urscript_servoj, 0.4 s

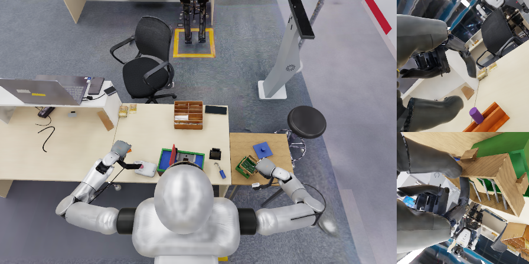R joints -22 -61 55 -74 48 -25 -27, 351 -398 83, 30 -3 -95, 64 75 18, 2, tips 40 135 91, 40 141 113, 15 109 55, -1 115 59, -24 114 57. L joints -21 57 -34 -97 -55 -15 -2, 429 384 166, 36 26 -90, -86 47 -21, 35, tips 42 -119 94, 44 -151 129, 17 -105 64, 1 -110 63, -23 -110 63. Camera -118 -38 1402, 48 0 -88, 1 -100 0
servoj([-0.3894, -1.0733, 0.9578, -1.2902, 0.8339, -0.4301, -0.4689]) # right
rq_move(251) # right
set_thumb([0.040, 0.135, 0.091]) # right
set_index([0.040, 0.141, 0.113]) # right
set_middle([0.015, 0.109, 0.055]) # right
set_ring([-0.001, 0.115, 0.059]) # right
set_little([-0.024, 0.114, 0.057]) # right
servoj([-0.3695, 0.9862, -0.6009, -1.6989, -0.9555, -0.2675, -0.0359]) # left
rq_move(158) # left
set_thumb([0.042, -0.119, 0.094]) # left
set_index([0.044, -0.151, 0.129]) # left
set_middle([0.017, -0.105, 0.064]) # left
set_ring([0.001, -0.110, 0.063]) # left
set_little([-0.023, -0.110, 0.063]) # left

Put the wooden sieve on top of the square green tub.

servoj([-0.4368, -1.0583, 0.9929, -1.2973, 0.8407, -0.4285, -0.4749]) # right
rq_move(255) # right
set_thumb([0.041, 0.134, 0.091]) # right
rq_move(144) # left
set_index([0.044, -0.150, 0.129]) # left
